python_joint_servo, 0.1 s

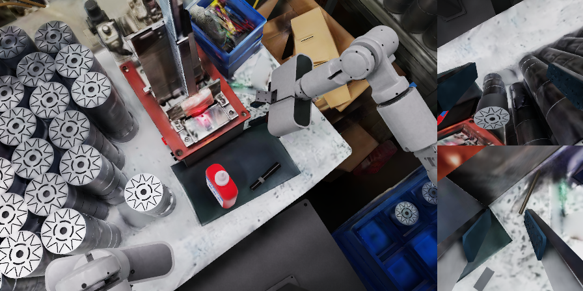R joints -65 93 83 -83 19 88 -44, 516 -137 46, 28 37 -89, 81 -58 2, 40. L joints 24 85 -29 -111 -68 128 108, 339 254 195, 9 10 -99, 33 94 12, 88. Camera 269 106 863, 26 -15 -96, -49 -87 0
right.servo_j([-1.134, 1.621, 1.451, -1.453, 0.340, 1.538, -0.768])
right.gripper.move(0.040)
left.servo_j([0.422, 1.492, -0.506, -1.934, -1.186, 2.239, 1.885])
left.gripper.move(0.088)

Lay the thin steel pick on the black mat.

right.servo_j([-1.145, 1.611, 1.481, -1.444, 0.339, 1.462, -0.682])
right.gripper.move(0.041)
left.gripper.move(0.087)
